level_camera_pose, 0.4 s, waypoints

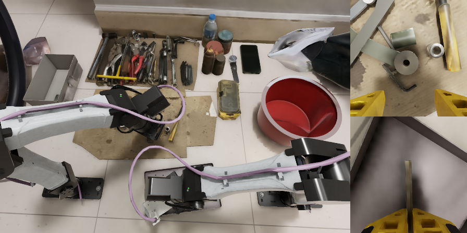R -37 698 73, -30 95 3, -57 -21 79, 5. L -97 635 283, 14 96 24, 88 -1 -47, 48. Camera 722, -2 89 46, 100 2 0
R491674268470595503443479579005 L476659321514596524588499453048

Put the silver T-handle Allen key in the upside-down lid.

R491674268470595503443479579000 L479660324516594530589500453049
